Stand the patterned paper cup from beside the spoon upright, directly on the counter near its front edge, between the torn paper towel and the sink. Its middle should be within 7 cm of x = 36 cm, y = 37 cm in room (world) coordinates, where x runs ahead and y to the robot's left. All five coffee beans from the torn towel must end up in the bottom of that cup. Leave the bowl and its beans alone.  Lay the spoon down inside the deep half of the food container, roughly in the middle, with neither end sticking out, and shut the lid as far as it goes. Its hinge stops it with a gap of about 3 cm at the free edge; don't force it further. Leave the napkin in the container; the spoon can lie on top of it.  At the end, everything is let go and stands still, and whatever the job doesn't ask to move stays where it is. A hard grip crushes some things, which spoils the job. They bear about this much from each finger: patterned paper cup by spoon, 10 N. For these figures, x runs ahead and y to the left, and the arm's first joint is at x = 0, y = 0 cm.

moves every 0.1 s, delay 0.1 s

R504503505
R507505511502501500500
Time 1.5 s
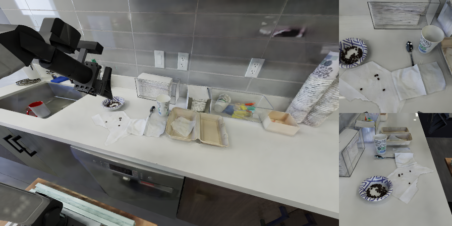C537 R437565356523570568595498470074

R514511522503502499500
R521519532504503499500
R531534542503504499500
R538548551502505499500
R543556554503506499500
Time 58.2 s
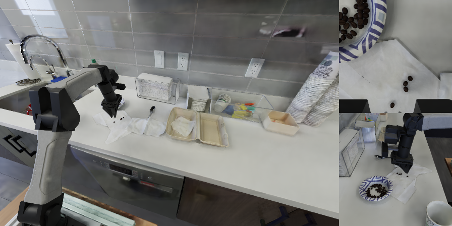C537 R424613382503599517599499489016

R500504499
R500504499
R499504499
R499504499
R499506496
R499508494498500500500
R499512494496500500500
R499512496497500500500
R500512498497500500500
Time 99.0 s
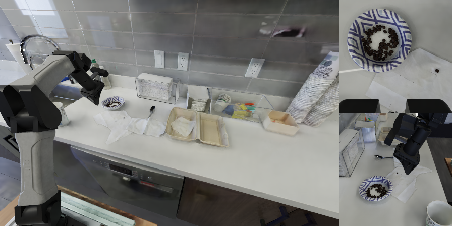C537 R402596388510592539594504466005

R444448492516470501500
R444452492516470502500
R445456492515470502500
R445459492515470502500
R444462491514470502500
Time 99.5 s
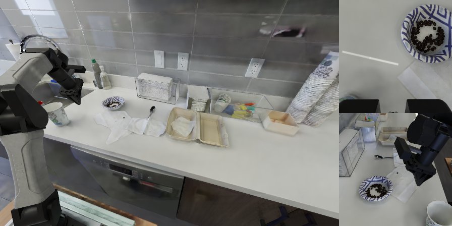C537 R381594384498591542600501501005

R444464490514470503500
R444466489513470503500
R449468490513473504500
R453470491512475504500
R464471494511481505500
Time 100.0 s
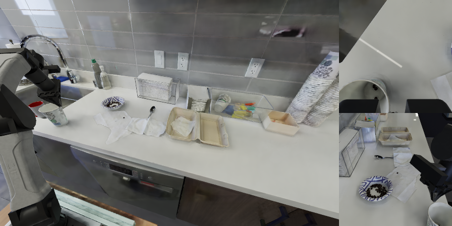C537 R362593378486590541593498535005

R472472497510485505500
R482473502510490506500
R487474504509494506500
R489476504508495506500
R490476503508496507500
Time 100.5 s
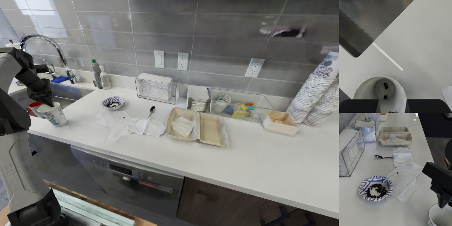C537 R356592376482589541588496547005

R490476503508496507500
R489476503508497507500
R491477502507497506500
R494479500506498505500
R497480499505499504500
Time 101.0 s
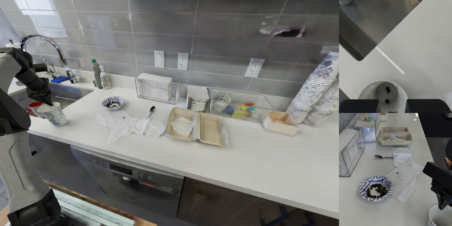C537 R353591377478588543587498549005

R499482499504500503500
R501487499503500501500
R501494499
R501502498
R501505499
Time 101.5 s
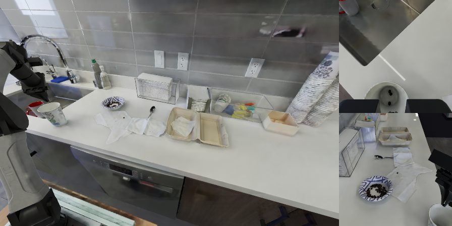C537 R352585377475584547587498550005

R502505499
R502505499
R502505499
R502505499
R502505499
R501505499
R501504499
R501504499
R500509500497500499500
R499513501496500498500
R496525502494499497500
R493537504491499495500
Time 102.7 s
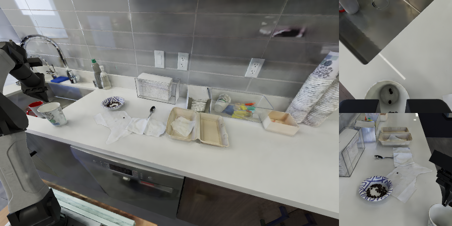C537 R353586377475585546587498550005

R492548504489499494500
R492552503488499493500
R495545501489499494500
R498537500491500495500
R500529500493500496500
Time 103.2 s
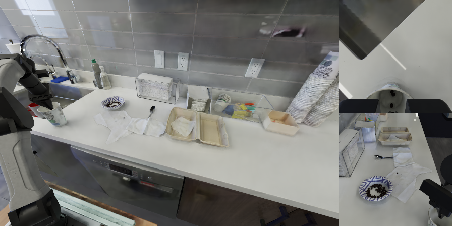C537 R350599377480591536586498551005

R500524500495500497500
R500519500496500498514
R500519500496500498512
R499518500496500498507
R500518500496500498500
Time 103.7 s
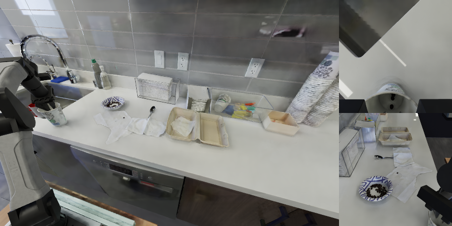C537 R350602377481592534586499551017

R500518500496500498500
R500518500496500498500
R500516500496500498500
R499512500
R500505500
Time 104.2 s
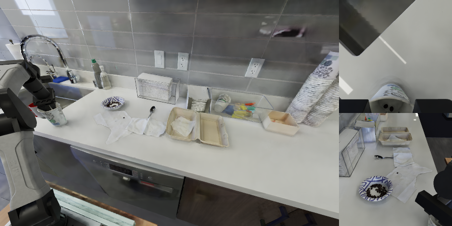C537 R350606377483593531586499551015

hold
R500496500
R500496500
R500496500
R500496500
R500496500
R500496500
R500496500
R500496501
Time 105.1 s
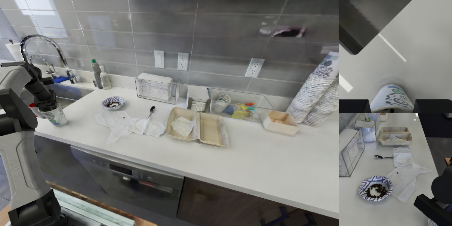C537 R350607377484594530586499551015

R499496501
R499496501
R499497501
hold
hold
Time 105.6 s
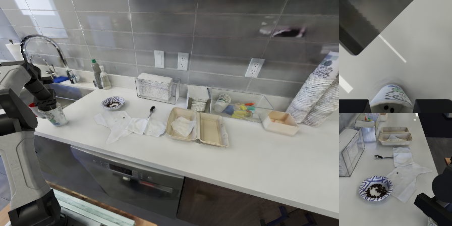C537 R350607377483594531586499551015

R500494500502500501500
R500488500503500502500
R501471499507500504500
R501454498511500506500
R503435496515500509500
R504422494518500511500
R520432503516505509500
R536448513513509507500
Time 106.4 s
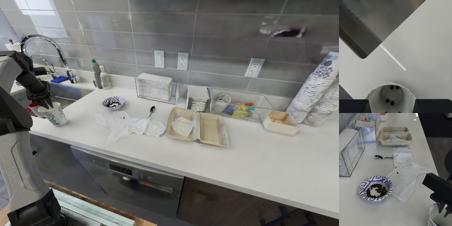C537 R351592376478589540586498551015

R555475524507514503500
R569495531502518501500
R573504530500519500500
R569509526499518500500
R566516522497517499500
